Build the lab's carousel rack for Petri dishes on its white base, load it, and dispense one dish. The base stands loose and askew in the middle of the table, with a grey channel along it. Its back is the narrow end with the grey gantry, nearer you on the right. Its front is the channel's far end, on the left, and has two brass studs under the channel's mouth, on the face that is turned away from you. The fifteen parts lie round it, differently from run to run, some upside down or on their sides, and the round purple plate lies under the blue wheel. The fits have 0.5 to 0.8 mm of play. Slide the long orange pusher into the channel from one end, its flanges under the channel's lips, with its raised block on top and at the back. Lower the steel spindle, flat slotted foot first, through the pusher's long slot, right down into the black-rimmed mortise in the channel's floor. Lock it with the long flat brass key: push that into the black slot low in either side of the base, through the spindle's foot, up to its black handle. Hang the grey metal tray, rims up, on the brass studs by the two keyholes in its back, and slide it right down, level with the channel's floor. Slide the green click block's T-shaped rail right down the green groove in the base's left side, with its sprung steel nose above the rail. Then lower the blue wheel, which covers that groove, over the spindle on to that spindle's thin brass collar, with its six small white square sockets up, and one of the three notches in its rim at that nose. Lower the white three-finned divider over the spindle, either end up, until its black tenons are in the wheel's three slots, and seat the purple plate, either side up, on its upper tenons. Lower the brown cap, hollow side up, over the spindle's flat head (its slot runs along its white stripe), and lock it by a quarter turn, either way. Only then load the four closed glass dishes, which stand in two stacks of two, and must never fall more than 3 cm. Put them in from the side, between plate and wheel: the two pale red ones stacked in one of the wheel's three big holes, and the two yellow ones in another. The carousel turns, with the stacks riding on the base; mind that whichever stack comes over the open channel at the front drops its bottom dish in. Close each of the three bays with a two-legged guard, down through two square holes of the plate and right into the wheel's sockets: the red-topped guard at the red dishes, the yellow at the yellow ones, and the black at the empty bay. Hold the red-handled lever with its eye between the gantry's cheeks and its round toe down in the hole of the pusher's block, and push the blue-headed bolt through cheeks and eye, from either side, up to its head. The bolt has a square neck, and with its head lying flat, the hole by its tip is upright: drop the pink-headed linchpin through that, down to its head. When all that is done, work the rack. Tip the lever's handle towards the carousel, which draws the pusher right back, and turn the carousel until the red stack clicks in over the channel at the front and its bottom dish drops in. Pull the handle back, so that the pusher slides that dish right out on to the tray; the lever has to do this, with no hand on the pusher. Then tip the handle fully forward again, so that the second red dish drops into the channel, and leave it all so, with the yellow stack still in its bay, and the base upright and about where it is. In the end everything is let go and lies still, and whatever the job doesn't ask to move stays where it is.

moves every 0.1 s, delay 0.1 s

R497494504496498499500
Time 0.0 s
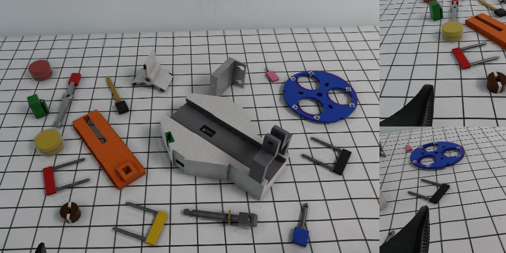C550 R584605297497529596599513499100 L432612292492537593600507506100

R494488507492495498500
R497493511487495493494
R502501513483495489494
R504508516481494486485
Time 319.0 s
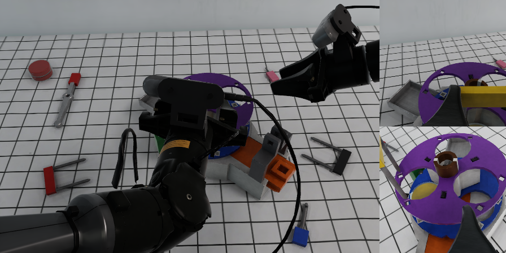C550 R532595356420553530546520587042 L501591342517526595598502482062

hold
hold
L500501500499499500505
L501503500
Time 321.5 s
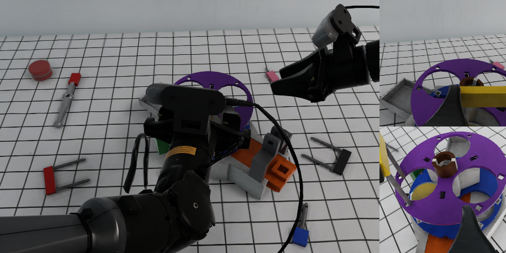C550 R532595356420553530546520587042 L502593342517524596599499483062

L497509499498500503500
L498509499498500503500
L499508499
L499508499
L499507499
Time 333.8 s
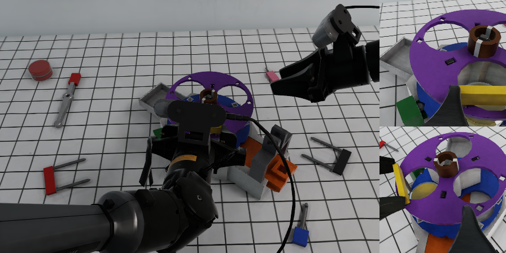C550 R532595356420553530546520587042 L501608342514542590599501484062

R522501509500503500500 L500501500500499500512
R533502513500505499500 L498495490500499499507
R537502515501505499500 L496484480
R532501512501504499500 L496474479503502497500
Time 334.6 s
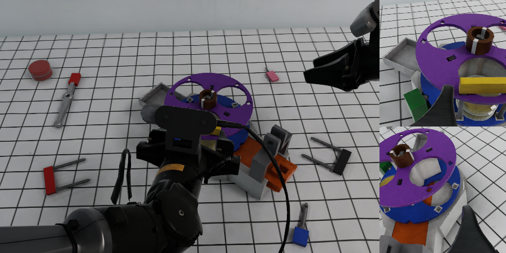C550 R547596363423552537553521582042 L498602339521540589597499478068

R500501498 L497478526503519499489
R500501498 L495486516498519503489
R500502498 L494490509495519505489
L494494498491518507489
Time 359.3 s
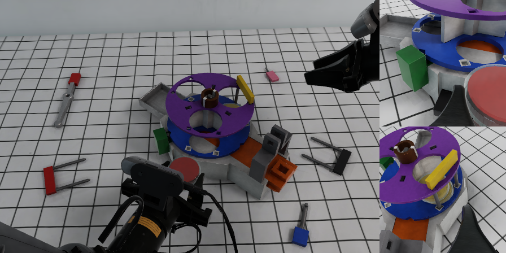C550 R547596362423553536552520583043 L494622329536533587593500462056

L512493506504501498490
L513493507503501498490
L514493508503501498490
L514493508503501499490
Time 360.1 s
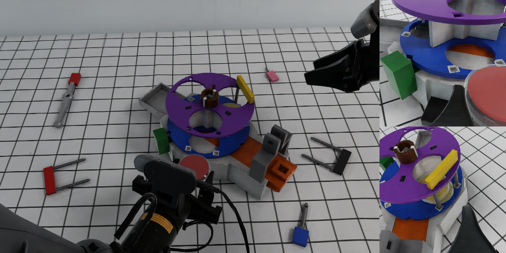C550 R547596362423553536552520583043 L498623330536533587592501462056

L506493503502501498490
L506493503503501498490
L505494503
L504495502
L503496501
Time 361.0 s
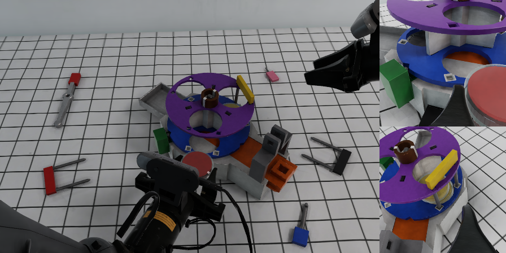C550 R547596362423553536552520583043 L499621331537530588592501461056

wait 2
L501500506
L503499513
L504499523
L504502529
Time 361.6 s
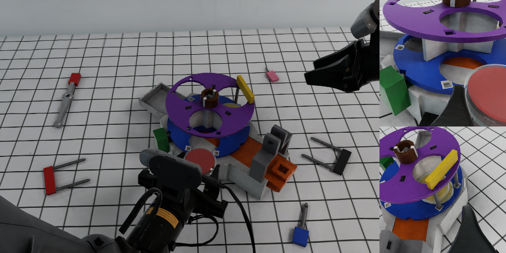C550 R547596362423553536552520583043 L501620334538528588592501460056

L502504522
L502505519
L501505518499500502490
L502504518
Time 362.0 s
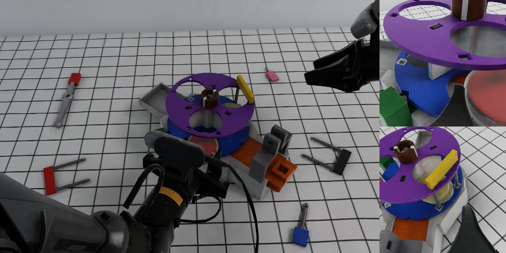C550 R547596362423553536552520583043 L502620341538528588592500461056

L500504515
L500504512
L500504510
L500503510
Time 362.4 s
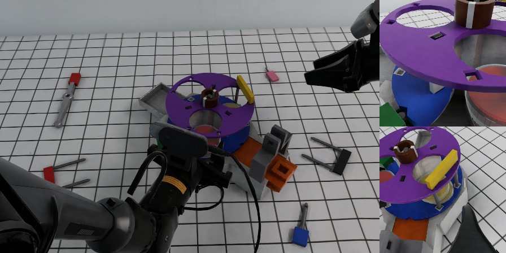C550 R547596362423553536552520583043 L503621346538528588592500460056

L499503510
L499503510
L499503509
L498503506
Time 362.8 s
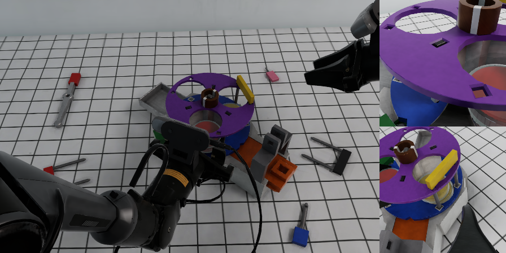C550 R547596362423553536552520583043 L504621348538528588592500460056

L498503504
L497503503
L497503502
L497502502
L497502502
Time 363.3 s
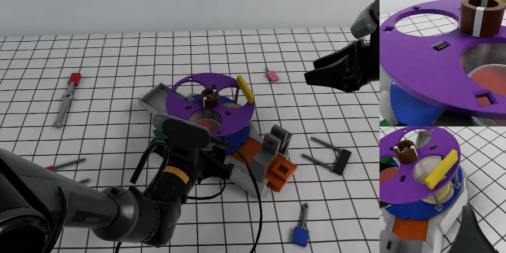C550 R547596362423553536552520583043 L504621349538529588592501460056

L498502501
hold
hold
hold
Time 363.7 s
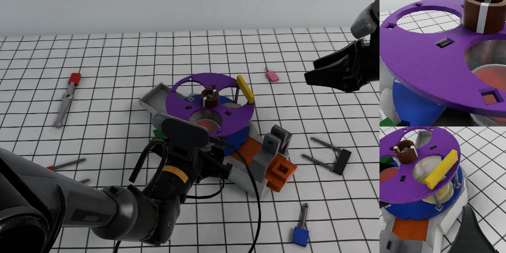C550 R547596362423553536552520583043 L503622349537530588592501460056

L499499501
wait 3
L500500500
L500501500
L500503500
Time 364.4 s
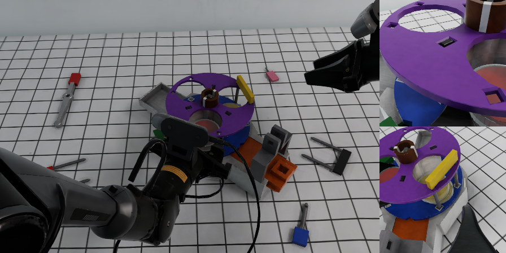C550 R547596362423553536552520583043 L503622350537530588592501461056

L500504500
L499505500
L499504500
L499504500
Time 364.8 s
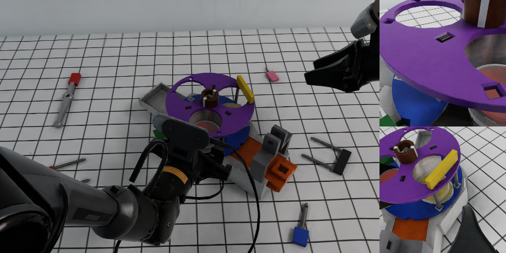C550 R547596362423553536552520583043 L503623349538531587592502460056

L499504500
L499504500
L499502500
hold
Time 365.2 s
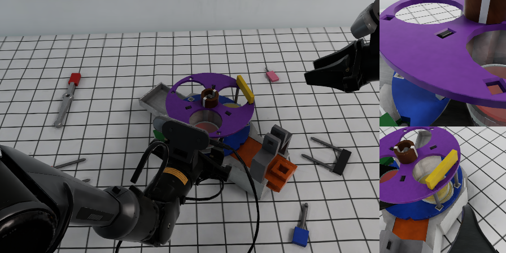C550 R547596362423553536552520583043 L503624350537531588592502460056

hold
hold
L499501500500500499514
L499501500500500499512
L499501500500500500510
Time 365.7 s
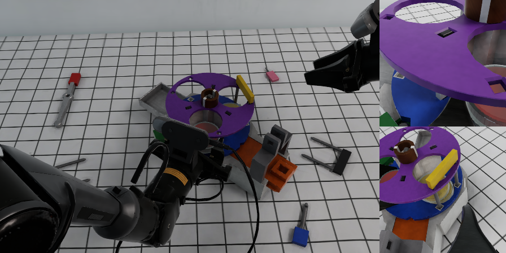C550 R547596362423553536552520583043 L503623350538529588592501460066

L499503499
L499505498
L499505498
L497503485
L494502473
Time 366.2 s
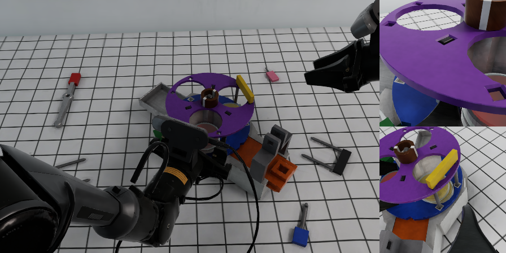C550 R547596362423553536552520583043 L503623350538528588592501460066

L492499462
L492494458
L494493471
L491494476498498496500
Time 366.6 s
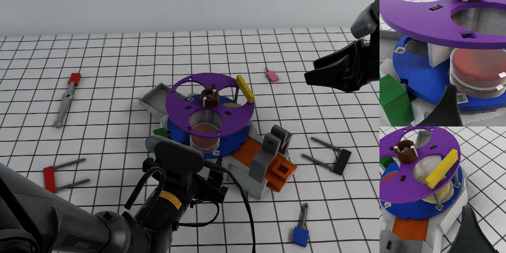C550 R547596362423553536552520583043 L500624337538531587592502460066

L488495477494497492500
L485498483489494487500
L484502492486493484500
L484505500483492483500
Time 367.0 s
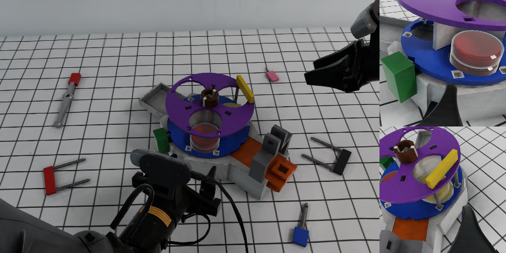C550 R547596362423553536552520583043 L497622332537534587593488465066

L483507504481492484500
L483507504480492485506
L484507504479493486506
L482506504479492488506
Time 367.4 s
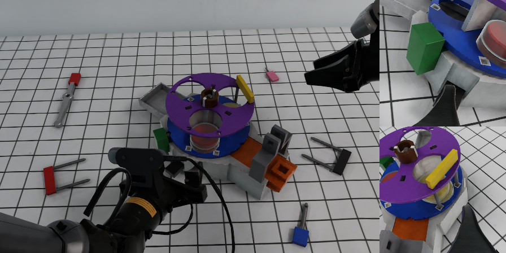C550 R547596362423553536552520583043 L490625333535545582592466480071

L481504504479492489500
L478504504479491492500
L474504504478489493500
L471504504479487495500
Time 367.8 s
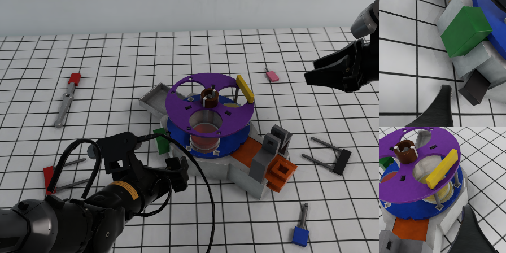C550 R547596362423553536552520583043 L482627335532560574588453500074

L468504504480486496500
L466504503480485497505
L466504503481484497505
L466502504482483496500
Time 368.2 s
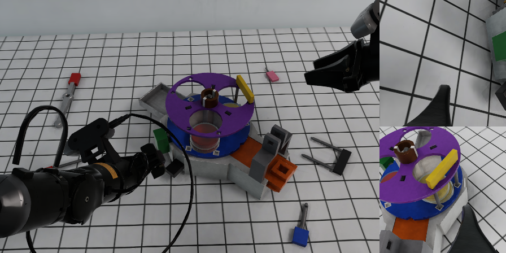C550 R547596362423553536552520583043 L471629336522574563584452526078

L467500505484481496500
L468499505485481495500
L468499503486480495500
L468500502486480495500
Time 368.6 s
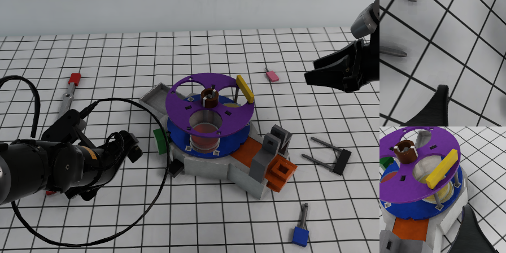C550 R547596362423553536552520583043 L460629337514583554574455550078

L470501501485479494500
L471501500485479493500
L472501499486480493500
L474501498486479493500
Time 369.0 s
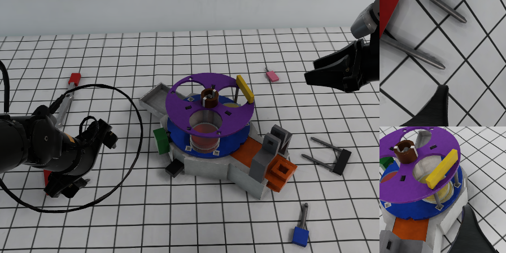C550 R547596362423553536552520583043 L450629338508589544556459572078

L475501497486479492500
L476500496486478491500
L476500496487479491500
L478499495487479491500
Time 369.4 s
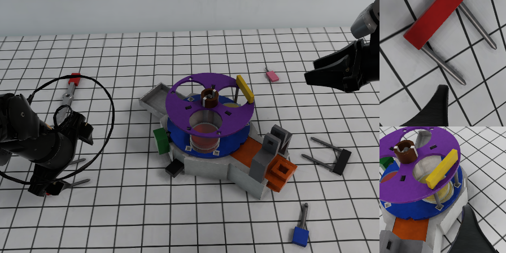C550 R547596362423553536552520583043 L441629337506594534534466588078

L479498495487479490500
L480498494487478490500
L481498494487478490500
L483497494487479489500
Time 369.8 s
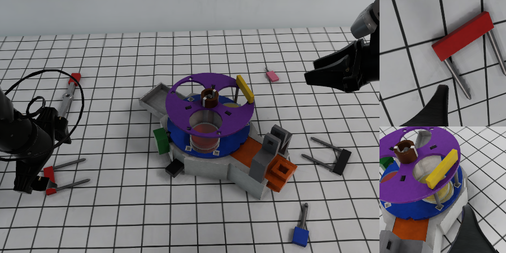C550 R547596362423553536552520583043 L433628336509597524508476597078

L483497494488479489500
L485497494488480489500
L487498494489481489500
L492498495491486491500
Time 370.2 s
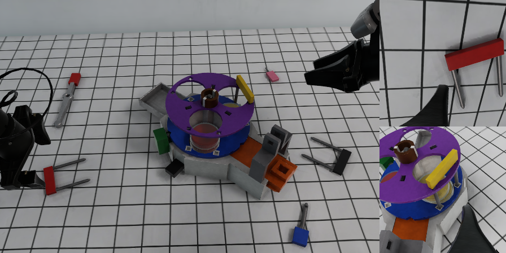C550 R547596362423553536552520583043 L428627335513598517487485598078

L494499496493488492500
L495500496493489493500
L495500497494490493500
L498503497494491494500
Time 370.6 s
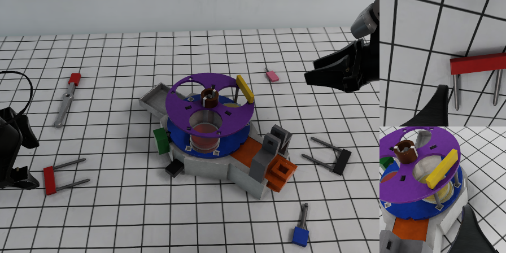C550 R547596362423553536552520583043 L424628334519597512470494595078

L500505498495493494500
L501506498496495495500
L502503499497497496500
L503500499498498498500
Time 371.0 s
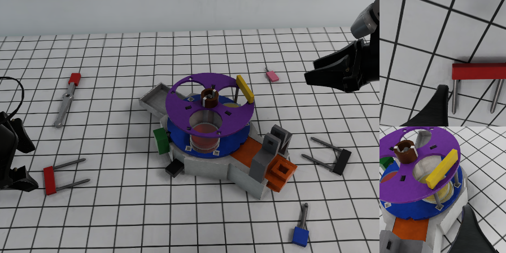C550 R547596362423553536552520583043 L423630334522597510464498593078

L503499499
L504498499
L503498499
L503499499
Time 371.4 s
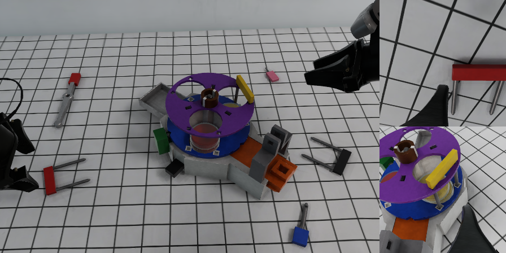C550 R547596362423553536552520583043 L423629334522597510463499593078

L502499499
hold
hold
hold
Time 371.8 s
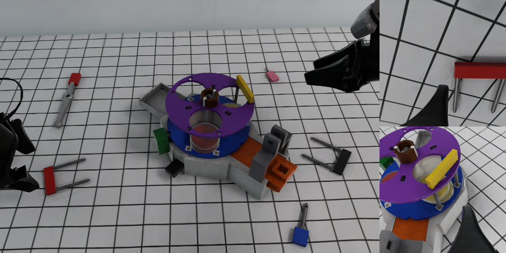C550 R547596362423553536552520583043 L423629334523597509463500593078

hold
L504510501500501499500
L507518502
L506517502501502500500
L506519502
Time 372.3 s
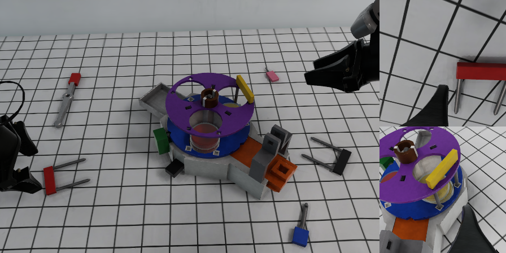C550 R547596362423553536552520583043 L425632334524597508463502593078

L505518502
L505518501
L505516500
L505514500
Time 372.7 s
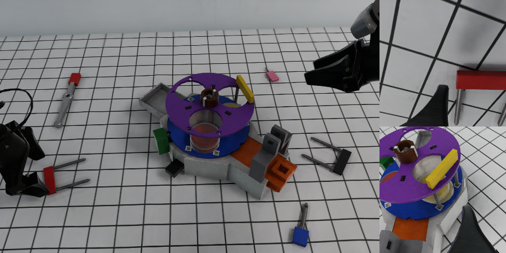C550 R547596362423553536552520583043 L426636335524597509463501593078

L504513500
L503511500
L503511499
L503511499
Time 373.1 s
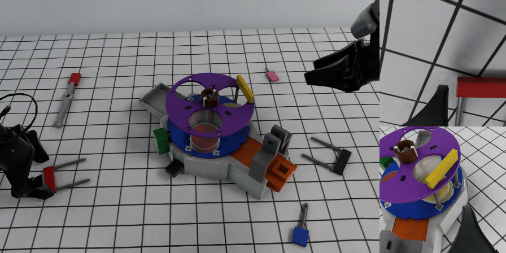C550 R547596362423553536552520583043 L426639335524597509463501593078

L503510499
L503507499
L502505498
L502504498
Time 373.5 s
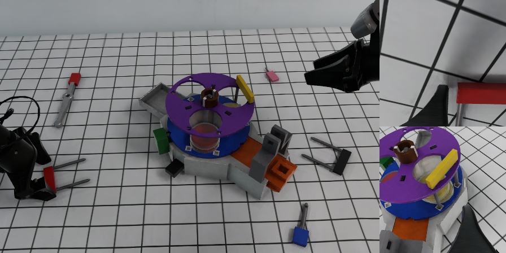C550 R547596362423553536552520583043 L427641336524597509463501593078

L502504498
L502504498
L501503498
L501502499500501500460
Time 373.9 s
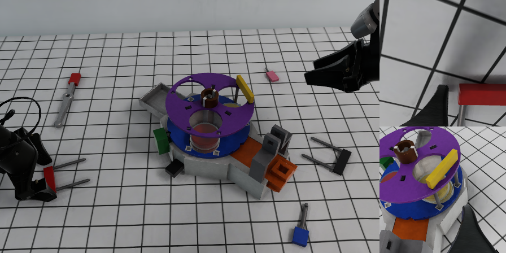C550 R547596362423553536552520583043 L427641335524597509464500593078

L501502499500501500460
L500502500500501500460
L499502500500500500460
L499502500500500500460
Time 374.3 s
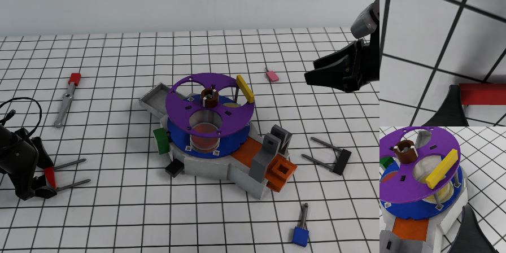C550 R547596362423553536552520583043 L427641335524597509464501593062

L499502500500500500460
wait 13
L499491501
L500481502501501501490
L504473510507505502490
L507466520513509504490
L510465527517512504490
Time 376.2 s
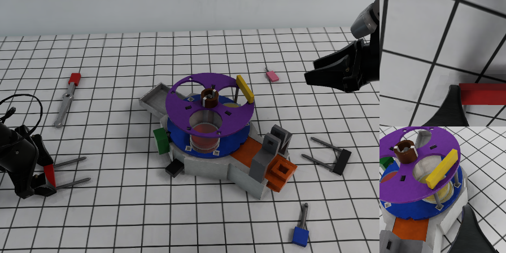C550 R547596362423553536552520583043 L428639336523597511467497594062

L511465531520513505490
L513466533522513506490
L514466533523513506490
L515466531522514507490
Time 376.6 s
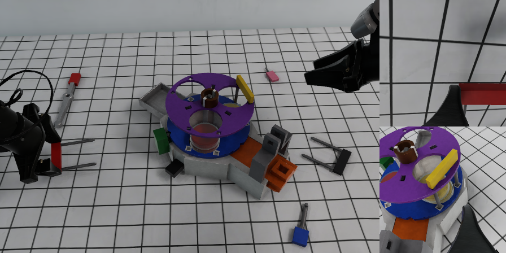C550 R547596362423553536552520583043 L432631344520595525483478596062

L516467528521514507490
L516466526521513507490
L517466525521513507490
L518464525522512508490
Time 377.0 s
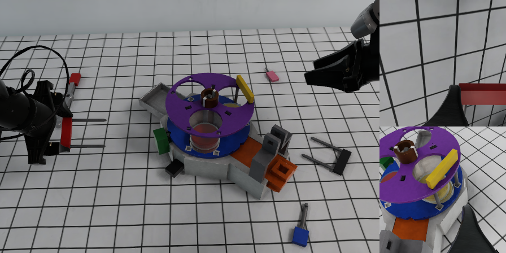C550 R547596362423553536552520583043 L438623353518588544503455589062

L518463524522512508490
L519462522522512509490
L519461521522512509490
L520460519522511509490
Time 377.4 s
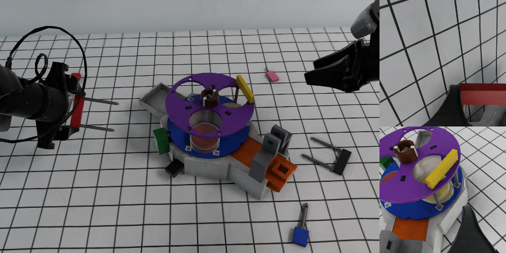C550 R547596362423553536552520583043 L444615360517578560520438576062

L520460518522511510490
L520459516522510510490
L521458515522510511490
L522457512522509511490
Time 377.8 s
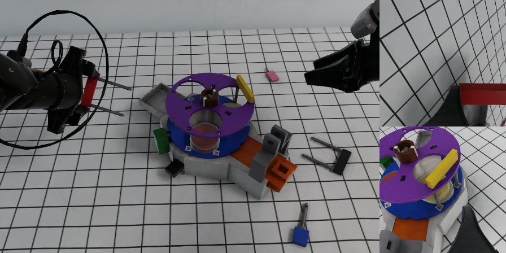C550 R547596362423553536552520583043 L451606365517567573537427558062

L523457511522509512490
L526459506521509512490
L529462503520509512490
L529461501521508513490
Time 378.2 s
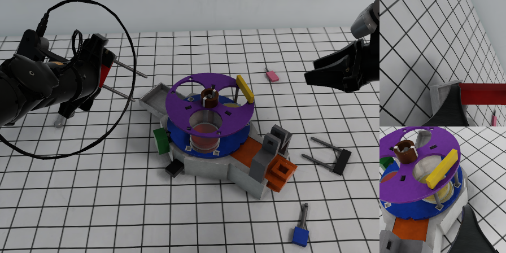C550 R547596362423553536552520583043 L460598367517553583554425537062

L528460500522507514490
L528462497522506515490
L530464494521506516490
L533470488519506517490
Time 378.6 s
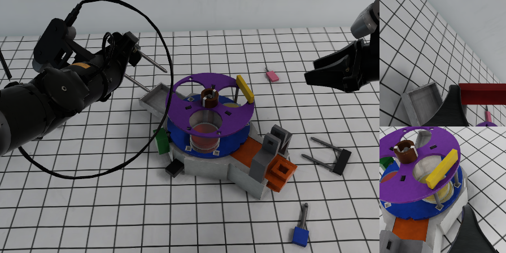C550 R547596362423553536552520583043 L470591367517539590570430517062

L534474485517505517490
L533478481515505519490
L532480479513505519490
L530483477512505520490
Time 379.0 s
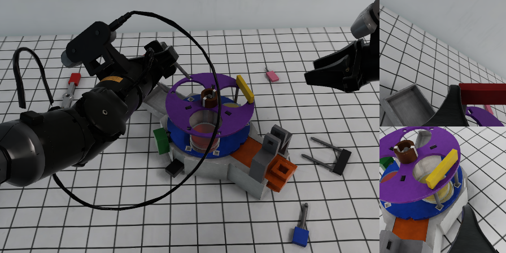C550 R547596362423553536552520583043 L481588362517531594583444503062

L529484477511505520490
L527486476509505521490
L525488476508505521490
L522492476507505521490
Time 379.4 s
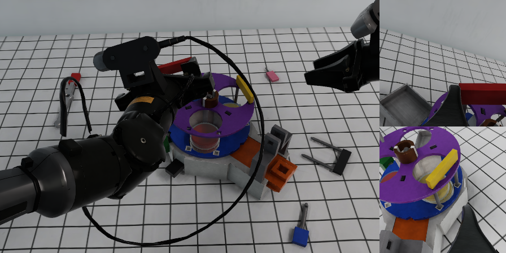C550 R547596362423553536552520583043 L493587353517527595595470491062

L519494478506505519490
L513494484504504513490
L510496488503503510490
L509498490502502509490
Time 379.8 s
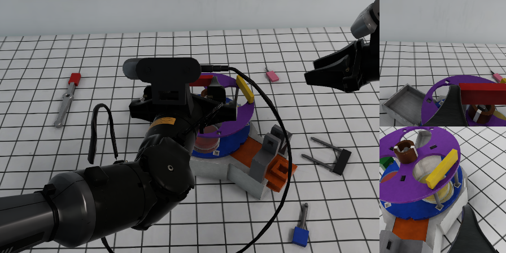C550 R547596362423553536552520583043 L498588346517527595598490485062

L509498490502502508490
L507498493502502506490
L505499496502502503490
L504499497
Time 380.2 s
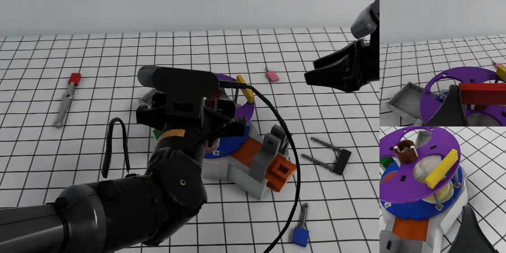C550 R547596362423553536552520583043 L500589343517528595598500483062

L504500498501501500490
L505499498502501500490
L505499499
L504496500
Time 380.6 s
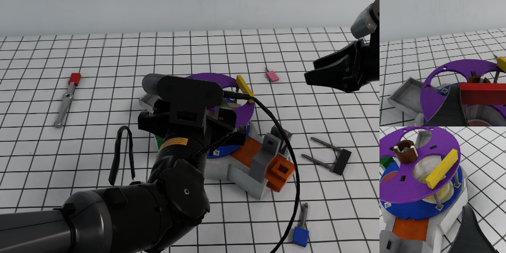C550 R547596362423553536552520583043 L500592342516529594598503482062

L504494501
L504492501502501498490
L504492501
L503492501
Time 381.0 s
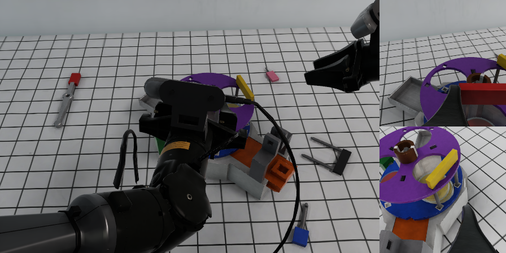C550 R547596362423553536552520583043 L500593342516528595598504482062

L503492501
L503493501
L502494501
L502494501
L501495501
